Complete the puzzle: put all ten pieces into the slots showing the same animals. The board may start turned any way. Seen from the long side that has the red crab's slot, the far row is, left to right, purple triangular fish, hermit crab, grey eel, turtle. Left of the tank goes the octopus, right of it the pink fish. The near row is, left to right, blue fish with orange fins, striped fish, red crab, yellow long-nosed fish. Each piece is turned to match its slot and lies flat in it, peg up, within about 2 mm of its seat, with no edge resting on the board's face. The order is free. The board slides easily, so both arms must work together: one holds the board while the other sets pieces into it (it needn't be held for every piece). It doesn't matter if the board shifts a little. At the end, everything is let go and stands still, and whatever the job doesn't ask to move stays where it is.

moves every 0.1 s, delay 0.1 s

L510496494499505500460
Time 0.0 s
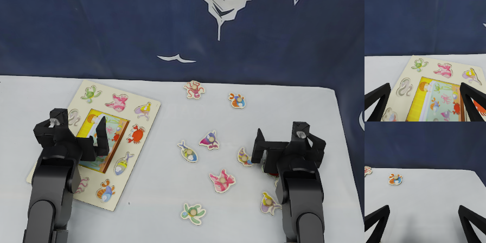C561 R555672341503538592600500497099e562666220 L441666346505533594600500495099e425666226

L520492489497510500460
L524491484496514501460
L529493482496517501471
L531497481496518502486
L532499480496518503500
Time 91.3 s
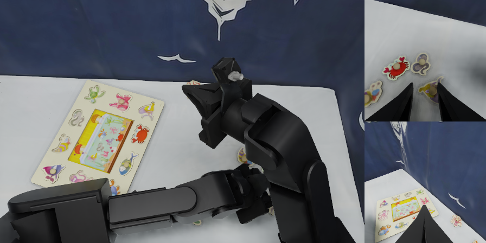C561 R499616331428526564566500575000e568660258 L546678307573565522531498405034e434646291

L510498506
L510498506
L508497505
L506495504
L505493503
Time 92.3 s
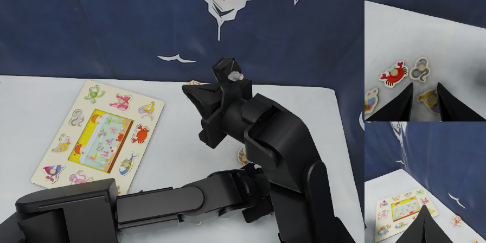C561 R499616331428526564566500575000e568660258 L549678308573564523531499405034e437647290

L500498502
hold
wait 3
L505501504
L510502507
L512502509
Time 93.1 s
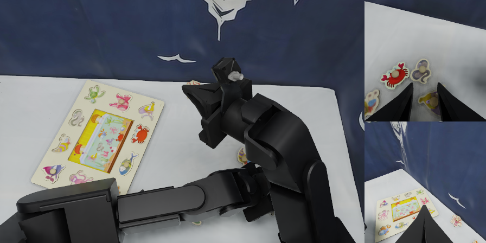C561 R499615331428526564566500575000e568660258 L551679309573564523531499405034e438647291

L510502508
L506502507
L505503505
L506502504
L507502504
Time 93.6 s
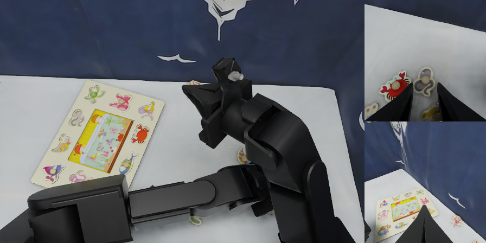C561 R499615331428526564566500575000e568660258 L554679312573564524531500405034e442646292

L507503503
L505502503
L502501501
hold
hold
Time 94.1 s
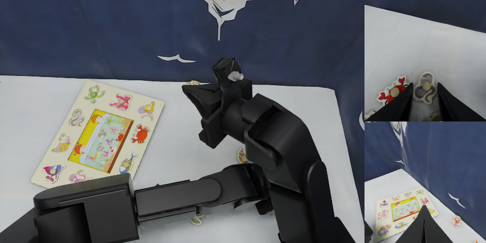C561 R499615331428526564566500575000e568660258 L556680313573564524531500405034e444646292

hold
L503502500
L505504501
L506506500
L505506499
L503507499
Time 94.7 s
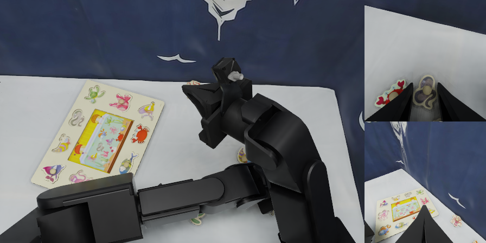C561 R499615331428526564566500575000e568660258 L558681313573564524532499405034e446646292

L502507498
L501507497
L501505496
L500504496
L501503496500500500466
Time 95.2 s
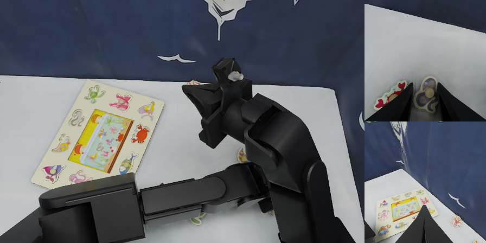C561 R499615331428526564566500575000e568660258 L558683314573564524532499405034e447646292

L501503496499500500466
L501503495499501501481
L501503495500501501490
L500502496500500500490
L500502497500501500490
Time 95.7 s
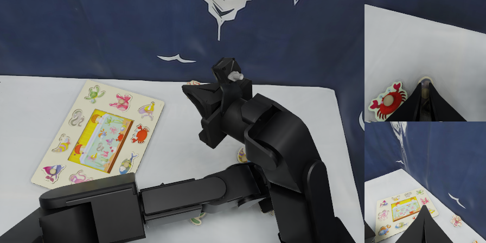C561 R499615331428526564566500575000e568660258 L559683314573563525532499405010e447646292

L500502496
L500502497
L499502498
L500502498
L500501498
L499502499
L499501499
L499502499
L500501499499500500514
L500501499499500500512
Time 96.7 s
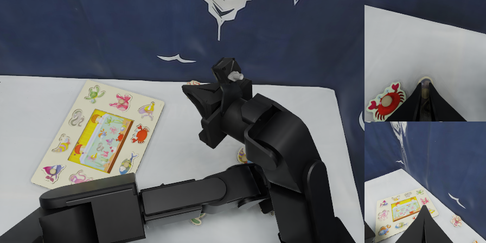C561 R499615331428526564566500575000e568660258 L559683314574563524532499405011e447646292

L499501500500500500510
hold
L500499502
L500499502
L498500502
L497502501
L497502501
L497503501
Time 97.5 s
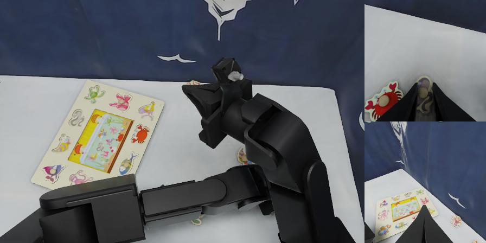C561 R499615331428526564566500575000e568660258 L559683313574563524531499405021e447646292

L497503501500499501478
L497502501500499501478
L498502500500500500489
L498502500500500500489
L498502500500500501489
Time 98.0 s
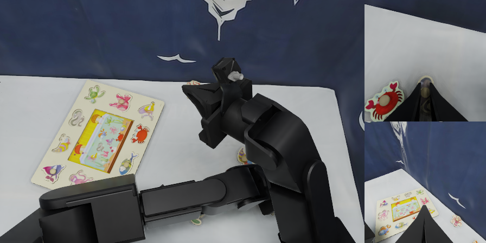C561 R499615331428526564566500575000e568660258 L559683313574563524531499405012e446646292

L498502500
L498502501
L498502500
L498502501
L498502500
L498502500
L499502500
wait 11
L499493500
L499485500
L487479503500497499490
L475473507501493498490
L481474505501495497490
L485474503501494495490
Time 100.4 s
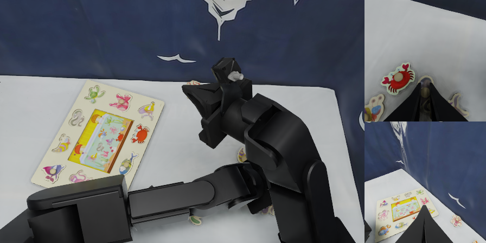C561 R499615331428526564566500575000e568660258 L549683314567569528537500407012e440646291

L481472505502490495490
L473473505502489496490
L471475506501490496490
L475473507502490495490
L473473508502489496490
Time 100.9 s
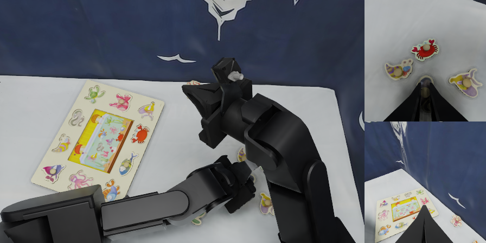C561 R499615331428526564566500575000e568660258 L532680318558570541556502417012e429649286

L487477504502494495490e489505489
L487476506503494495490e489505489
L479477508501491495490
L471476510502490496490
L482479509503493496490
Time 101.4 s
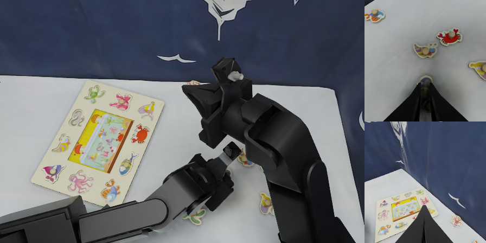C561 R499615331428526564566500575000e568660258 L517679320549572549569503428012e420651280

L486478507502494495490
L479478508502491496490
L469477512503489496490
L482481508502494496490
R497504505499500498500 L484480508503494496490
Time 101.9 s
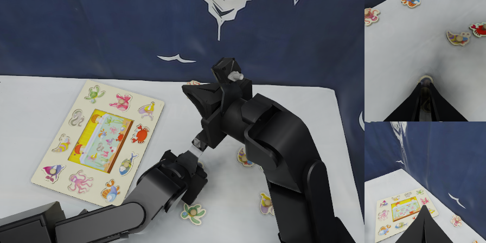C561 R499615331428526564566500575000e568660259 L504679323540573555578504438012e412651276

R494509511498500497500 L478478510503491496490e490502489
R492511516497500496500 L469479511502489497490e485501486
R493511511497500498500 L482482508502493496490
R490517513496500497500 L484479510504494496490
R487527516495500495500 L477479511503491496490
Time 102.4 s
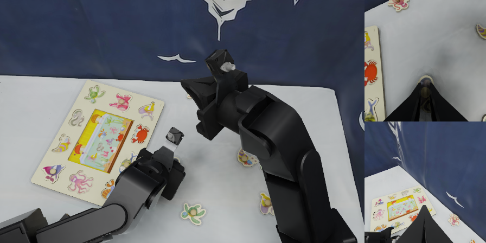C561 R498619336430530564567499574000e568659262 L492678325532574559586505449012e406651272

R484533521494499495500 L467481512503489497490
R489523514495499497500 L481482510503493497490
R490524514495500497500 L484481509503494497490
R488527516496500496500 L479480511503492496490
R485535519494499495500 L470480512503489497490
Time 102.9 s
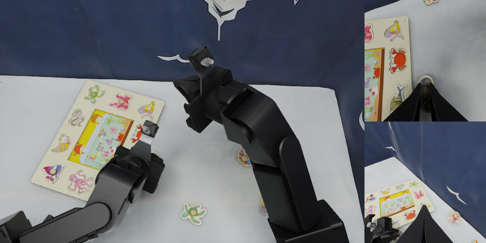C561 R493631345433540562568499574000e566658265 L477677328520575563593505463012e400649268

R489526513495499496500 L479482510503492497490
R489526514495500496500 L484482510504494497490
R487529516496499496500 L478482510503491496490
R484535518494499496500 L469483512502489497490e491499489
R490527513495500496500 L480483510503493497490e495500492
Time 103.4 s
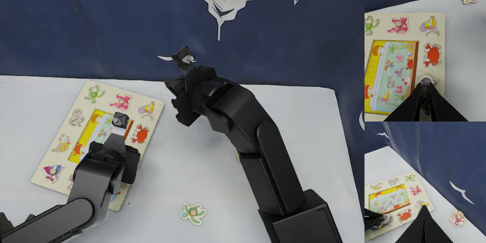C561 R490643352435547560567499574000e564657269 L464676331510576564597507478012e395647265

R489527512495499496500 L482484510503492497490
R487529515496499496500 L476484512503490497490
R486536518494500495500 L468484514503488498490
R489528511495500496500 L478486511503492498490
R489528510495499496500 L480488511503492498490
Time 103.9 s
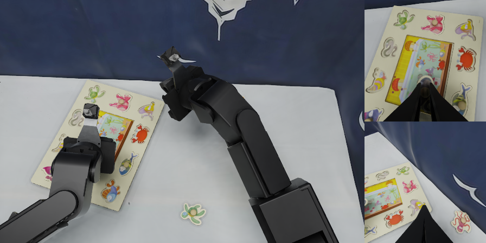C561 R486656360439555557568500574000e560654274 L450675334499577564600507493012e391646262

R488531514496499495500 L475490512502490498490
R487536517494500494500 L468490514501488498490
R489528510495499496500 L477490511501491498490
R491529508496499497500 L480491514502493498490
R493534509496500496500 L478492518503493498490
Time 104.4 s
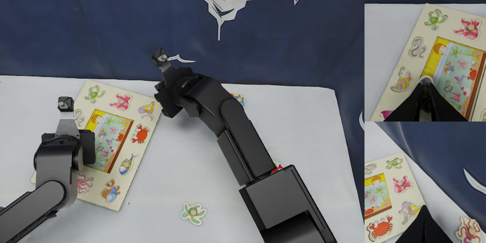C561 R483668367442562553567499574000e557652280 L437675337488578561599508508012e387644261

R492537508495500496500 L473491520503492498490
R492526504496499497500 L482490516503494498490e500500500
R497520499497499498500 L495491519504497498490e507504504
R500516497 L503494522504499497490
R501516495 L508496521504500497490
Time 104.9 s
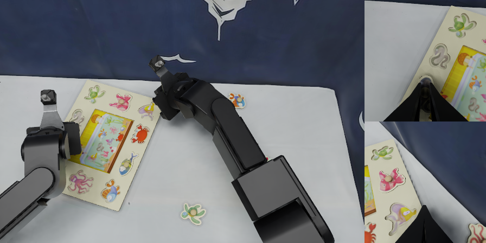C561 R481679370444565551568500574000e554650283 L427679342482579559598510516012e386643260

R503516494 L508492521504499497490
R503517492 L508489521505499496490
R503518492 L510489520505500496490
R503517493 L509489516504500496490
R504513495 L508489516503500496490
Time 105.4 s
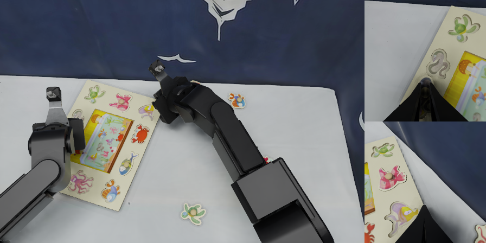C561 R481682369443565551567500574000e554650282 L428681347482578559598510517012e389644262

R503511495 L508491516503499496490
R503511495e506499501 L508492517504499496490
R503511495e506498501 L509492514503500496490
R505509497 L507491510502500497490
R506506500 L507491509502499497490
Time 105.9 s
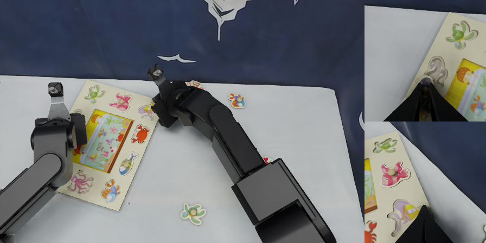C561 R480683367443565550566501575000e555650282 L428681349482578560598510516012e390645264

R504505499 L507491508503499497490
R504504500 L507491509503500497490
R504504500 L507491508503500497490
R503503500 L506491507502500497490
R502503499 L504492506502500498490
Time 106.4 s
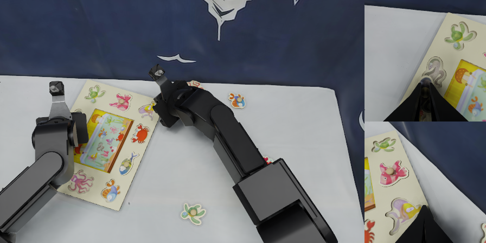C561 R481683368443565550566500575000e556650282 L429681350483578560598508517012e391645264

R502503500 L502492505
R502503500 L503495502
R502503500 L503497500
R502503500 L502498500
R502503500 L502498500
R502503500
R502503500
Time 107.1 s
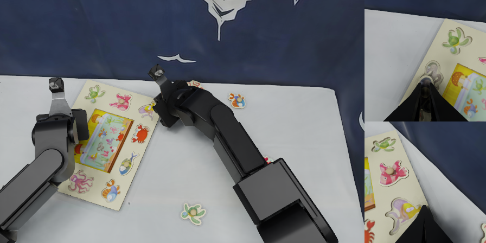C561 R481683368443565550566500575000e556650282 L430679351484578561598507517012e391645265

R502503500
R502503500
R502503500
R502503499 L501501504
R502503500 L501502507
R501503499 L501502508
R502503500 L498505507
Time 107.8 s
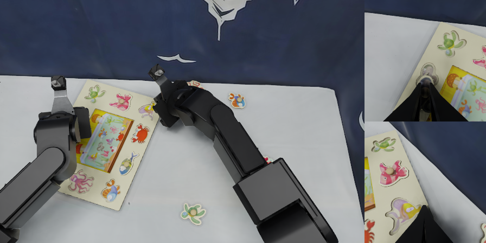C561 R481683368443565550566500575000e556650282 L431679353485577562598506516012e392645266

R502503499 L498506507498499501490
R502503499 L499506508
R502503499 L499505505
R502503500 L498506501
R501503500 L497506498
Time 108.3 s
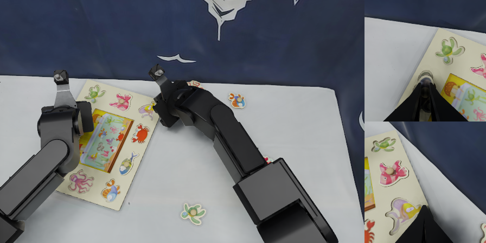C561 R481683368443565550566500575000e556650282 L432679356485577562598506517012e394645268

R502503499 L497506498
R502503499 L497506499
R501503499 L497506499
R501503499 L498505499
R501503499 L499503499
R501503499
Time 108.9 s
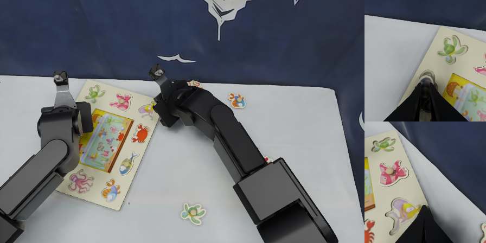C561 R481683368443565550566500575000e556650282 L431680356484578561598506518012e394645268

R501502499
R501502499 L500502502
R501503499 L500504504
R501502499 L501502504
R501503499 L503501505
R501502499 L503500506
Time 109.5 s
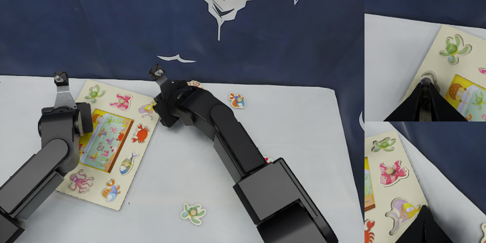C561 R481683368443565550566500575000e556650282 L431681357484578560598507518012e394645269

R502502499 L503501506
R502503499 L502501506
R501502499 L502501505
R501503499 L501501504
R501503499 L501501503
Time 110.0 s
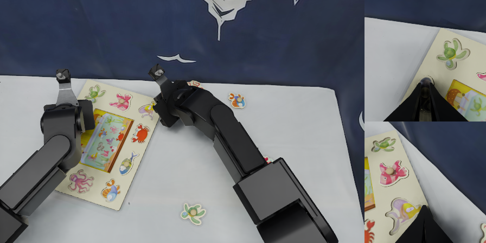C561 R481683368443565550566500575000e556650282 L431682359484578561598507517012e395645270

R501503499 L501501502
R501503499 L501501501
R501502499
R501503499
R501503499
R501503499
R501503499
R501503499
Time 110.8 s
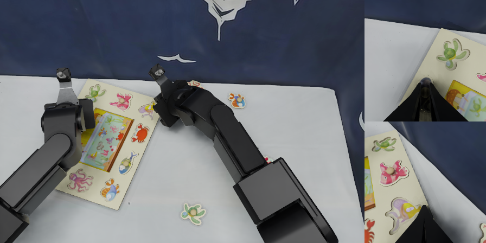C561 R481683368443565550566500575000e556650282 L432682359484578561598507517012e396645270

R501503499
R501503499 L501501500500500500515
R501502499 L501501500500500501514
R501503499 L501501500499500500512
R501503499 L500497500
R501503499 L499496501
R501503499 L500497501
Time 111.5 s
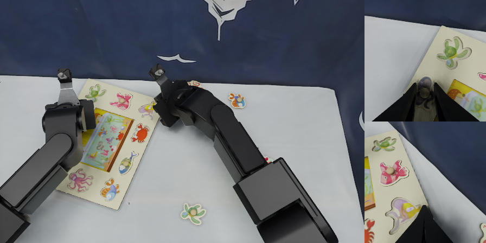C561 R481683368443565550566500575000e556650282 L432682359484578560598507518025e396645270

R501503499 L499497501
R501503499 L500491497
R501502499 L501485493
R501502499 L503476483
R501502499 L505474471
R501503499 L508484478502503501500
R501503499 L506500487500503500500
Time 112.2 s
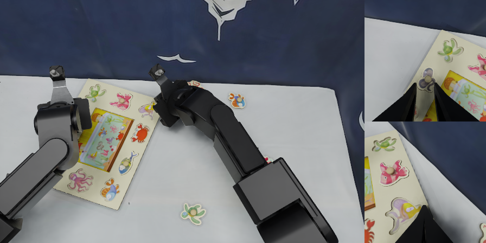C561 R481683368443565550566500575000e556650282 L433672353484577562598506519025e393644270

R501503499 L501507493
R501503499 L499506495
R501503499 L499506495
R501503499 L499506495
R501503499 L499505496
R501503499 L499503497
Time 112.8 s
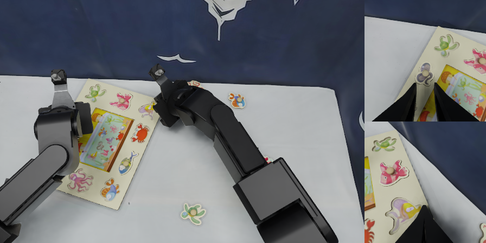C561 R481683368443565550566500575000e556650282 L433673351484578561598506518025e392644268

R501503499
R501503499
R501503499
R501503499
R501503499
R499495503 L510495499501506500510
R497487507 L519490498501511500510
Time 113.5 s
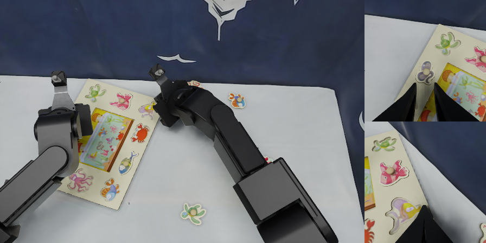C561 R481683368444566550566500575000e556650282 L434673351484578561598507516027e392644268

R502473503502502502500 L522490498501514499505
R505461497504503505500 L521491499502515499500
R503457494507502507500 L513492501502511499500
R502455492508503507500 L513494500501510499500
R502452489508504508500 L514494500501511499500
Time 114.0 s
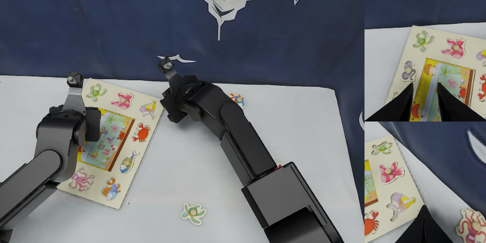C561 R488675367448566554572500570000e560651279 L443671349500577564599507492034e389642268

R505448488510504509500 L516494500501511499500
R502458491508502507500 L509494502502507500500
R503459491508502507500 L512494502502508499500
R506455490508504507500 L514493502502510499500
R510451487509505508500 L515492502502511499500
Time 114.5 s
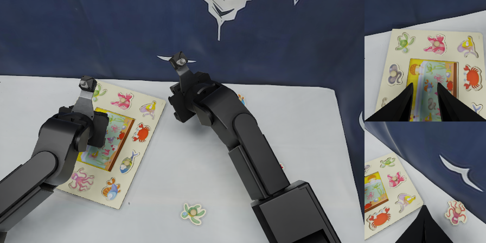C561 R493662363448558563578500563000e563655272 L450672347512577562596506474034e387640267

R505459490508503506500 L511491504502508499500
R505459490508502506500 L510491504502507499500
R509456489509504506500 L515492503502510499500
R513452487510505506500 L516492502502511499500
R507461488508503505500 L510492504501507499500
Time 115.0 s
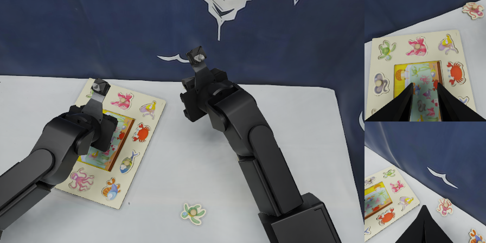C561 R500648358451549572583500556000e565658266 L458671346525576560590504457034e386638269

R507460489508503505500 L509493505502507500500
R511457488509504506500 L514493504502510499500
R514451485511505506500 L515495503501511499500
R510461488509504505500 L507496505501506500500
R509461487509503505500 L507497506501506500500
